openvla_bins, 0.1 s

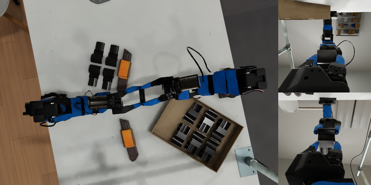R 16 4 559, -99 10 1, 10 99 -1, 40. L 2 16 589, 99 -10 -1, -10 -99 1, 41. Camera 710, -1 -2 -100

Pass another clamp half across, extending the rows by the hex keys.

128 128 128 128 128 128 117 129 127 127 128 127 128 40
